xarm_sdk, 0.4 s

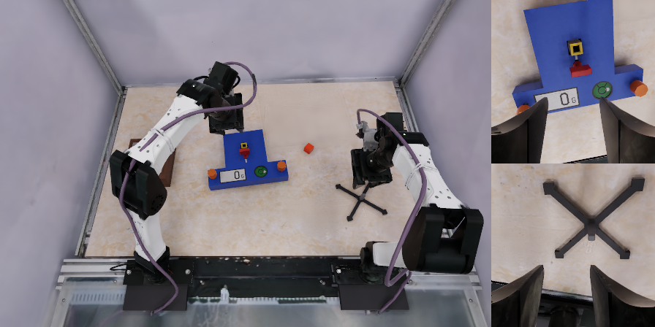R 235 -305 119, 22 12 -97, 11 -99 -10, 45. L 385 86 201, 43 -19 -88, -2 -98 20, 53. Camera -169 10 967, 49 4 -87, 0 -100 -4
right.set_servo_cartesian([235.2, -305.1, 118.8, -174.2, -13.4, 4.7])
right.set_gripper_position(437)
left.set_servo_cartesian([385.2, 86.0, 201.4, 167.4, -25.4, 4.3])
left.set_gripper_position(509)

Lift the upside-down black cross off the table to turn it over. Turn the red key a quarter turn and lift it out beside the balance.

right.set_servo_cartesian([233.6, -324.5, 101.6, -178.1, -5.4, 8.1])
right.set_gripper_position(429)
left.set_servo_cartesian([382.3, 70.0, 164.4, 172.3, -14.4, 5.6])
left.set_gripper_position(502)
